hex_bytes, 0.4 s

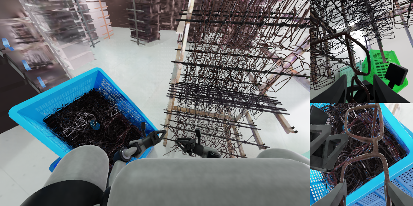R 139 606 280, -86 14 48, 45 66 60, 39. L 54 568 313, 84 4 55, 23 -94 -27, 27. Base. Camera 1238, 0 72 70, 100 0 0

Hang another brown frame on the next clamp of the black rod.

91C8767575D68E36F79FE8A068F681A76926838B12800800800
